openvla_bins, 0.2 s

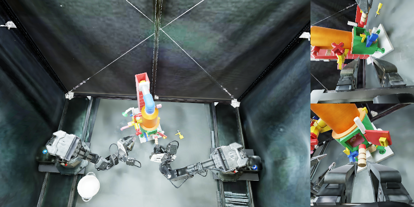R 9 241 1112, -32 -57 76, 84 19 50, 15. L -125 201 1137, 66 -55 51, 2 69 72, 32. Camera 1226, 4 -44 -90

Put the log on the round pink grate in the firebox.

124 126 132 128 128 128 34 129 128 128 128 128 128 133
